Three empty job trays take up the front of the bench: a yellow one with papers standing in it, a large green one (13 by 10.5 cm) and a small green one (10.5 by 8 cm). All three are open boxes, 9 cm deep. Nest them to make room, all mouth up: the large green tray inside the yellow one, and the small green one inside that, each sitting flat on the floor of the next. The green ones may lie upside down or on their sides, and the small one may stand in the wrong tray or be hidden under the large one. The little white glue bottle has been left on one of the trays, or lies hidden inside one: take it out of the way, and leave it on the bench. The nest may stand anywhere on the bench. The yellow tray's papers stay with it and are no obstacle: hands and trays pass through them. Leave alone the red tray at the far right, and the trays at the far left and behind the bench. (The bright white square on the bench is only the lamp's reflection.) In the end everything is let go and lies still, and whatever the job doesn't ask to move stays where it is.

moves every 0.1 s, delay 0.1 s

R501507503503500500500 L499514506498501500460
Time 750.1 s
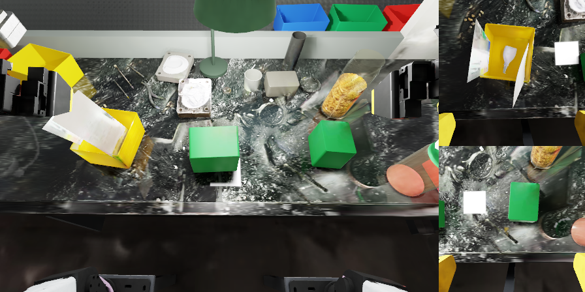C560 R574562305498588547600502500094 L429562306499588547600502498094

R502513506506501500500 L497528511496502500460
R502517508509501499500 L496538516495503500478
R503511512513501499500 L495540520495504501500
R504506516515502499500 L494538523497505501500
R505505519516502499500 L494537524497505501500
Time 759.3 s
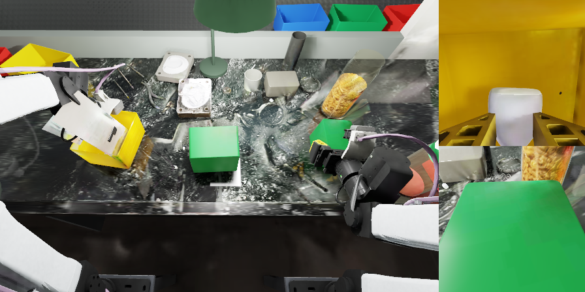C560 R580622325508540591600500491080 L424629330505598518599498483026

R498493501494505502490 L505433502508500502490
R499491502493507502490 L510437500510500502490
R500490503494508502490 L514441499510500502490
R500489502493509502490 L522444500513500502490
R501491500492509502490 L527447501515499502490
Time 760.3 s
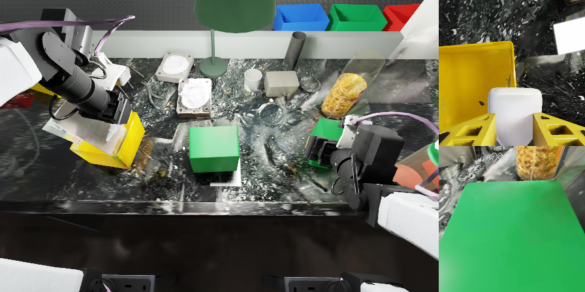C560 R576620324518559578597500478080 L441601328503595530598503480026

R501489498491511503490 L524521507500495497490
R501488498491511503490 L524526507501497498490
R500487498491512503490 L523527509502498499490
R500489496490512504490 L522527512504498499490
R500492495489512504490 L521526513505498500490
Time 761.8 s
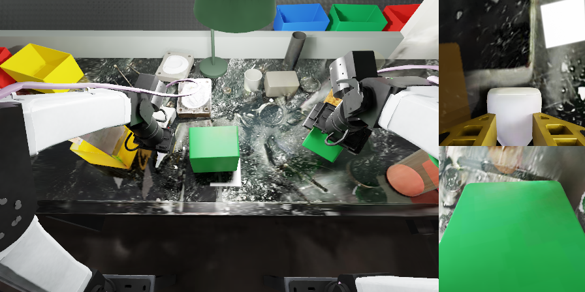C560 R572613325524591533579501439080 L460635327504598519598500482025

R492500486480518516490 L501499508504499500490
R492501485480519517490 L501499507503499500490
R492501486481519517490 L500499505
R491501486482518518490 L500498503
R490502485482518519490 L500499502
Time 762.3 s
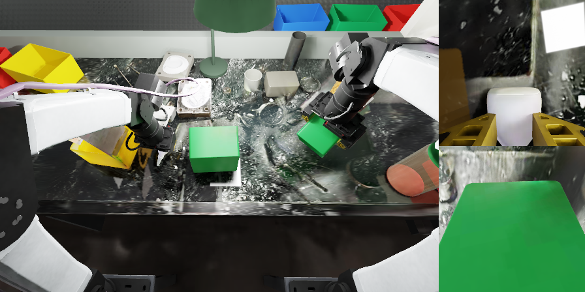C560 R569614326510599511565502424080 L460635328504597522599500483025

R489502483482517520490 L500499502
R488503483483517520490
R487505483484517521490
R487507483485517522490
R487509485486517522490
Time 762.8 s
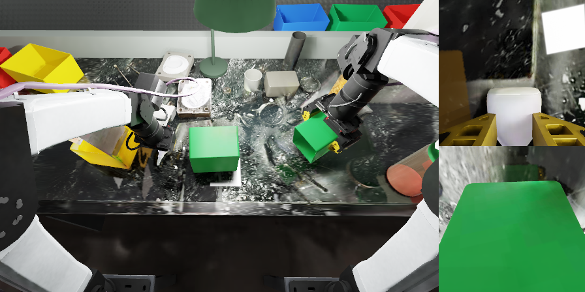C560 R567617325489599496547502412080 L460635329504597523599500483025

R486509487487516522490
R487506488489512517490
R488505488491508513490
R490505487492505509490
R491507487493504507490
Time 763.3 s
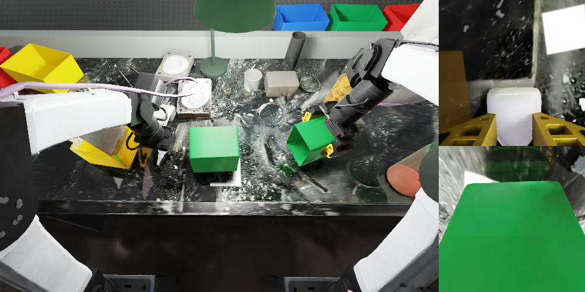C560 R565621324469595492532502405080 L460635329503597523599501483025

R494509489493504506490
R495509490493504506490
R496509491494504505490
R496507491494503505490
R496503491494502504490
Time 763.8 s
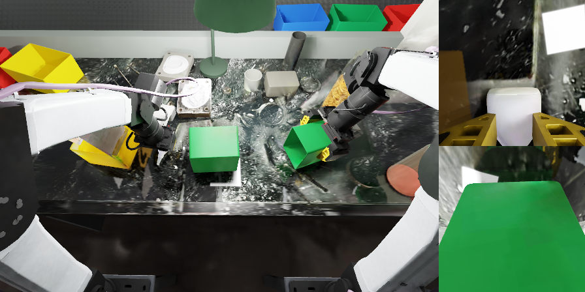C560 R564624323465593491529502404080 L460635329503597523599501483025

R496501491494502503490
R497500491495501503490
R497500491495501503490
R497500491495501503490
R497500491495501502490
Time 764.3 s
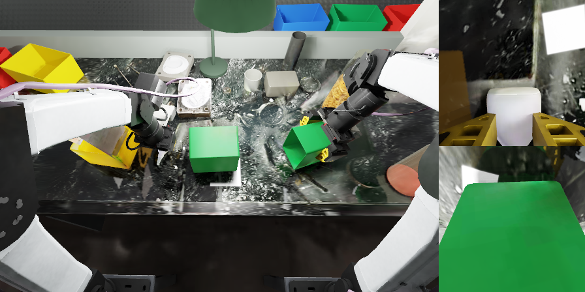C560 R564625323464593491528502404080 L460635329503597523599501483025

R497500491495501502490
R498499493496500501490
R499499495497500501490
R499499497
hold
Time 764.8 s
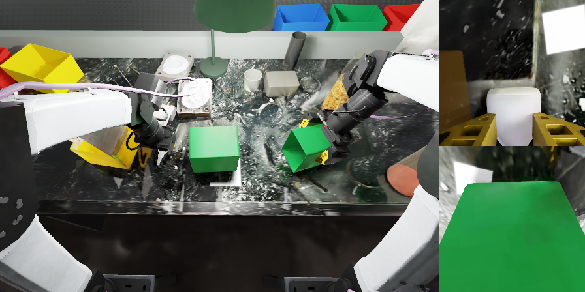C560 R563625320462591487528498404080 L460635329503597523599501483025

hold
hold
R501499502
R501499502
R501499502
R501499502
R501499502
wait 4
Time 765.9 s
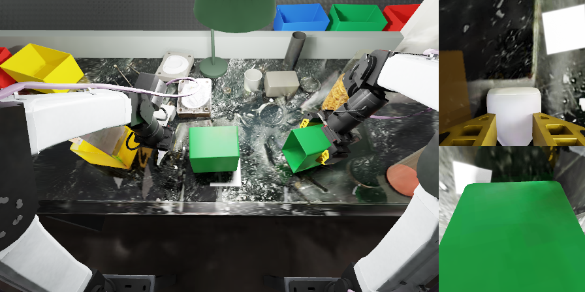C560 R563625320462591487528498404080 L460635329503597523599501483025

hold
R500501500500500500515 L500499500500500500531
R500500500500500500515 L500499501500500500531
R500500500500500500513 L500499500500500500521
hold
hold
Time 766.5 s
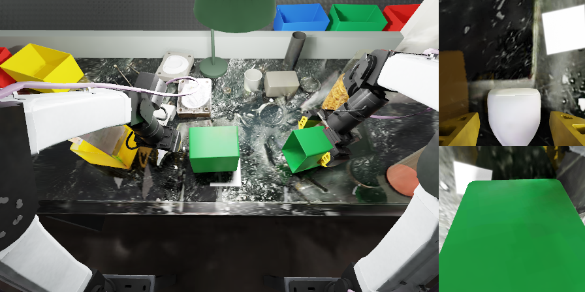C560 R563625320462591487528498404094 L460635329503597523599501483055

hold
R500477499 L500481500
R500454499 L500462500499499500500
R494444497502498500500 L499459500495496499500
R488444492503496501500 L497463498493494499500
R484452485502495501500 L495475492490492499500
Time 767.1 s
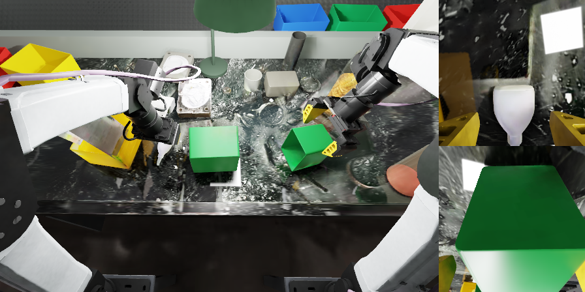C560 R563614323462592489527500404094 L460627331503598521599500484055

R474457484505491502500 L498489487485492498500
R465463483508486503500 L499499486482491497500
R461468483510485503500 L500507486480491496500
R460470484512484504460 L504512483479492495460
R460473483512484504460 L508514481479493493460
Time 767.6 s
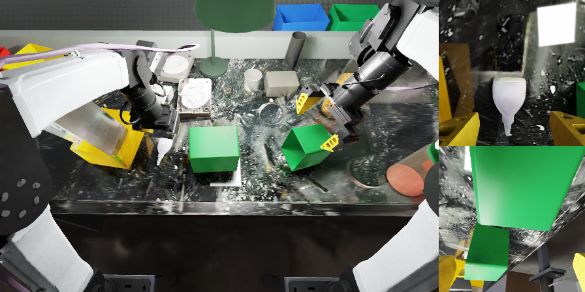C560 R553601319461591490539507408085 L461622332505600509600496491046

R464476486512485504460 L509513482481494492463
R462479488513482504460 L513517476480495489483
R460481490514480505460 L516520471479495487500
R469487494512484504474 L513516475483496490500
R470492498513482504491 L515517475482495488500
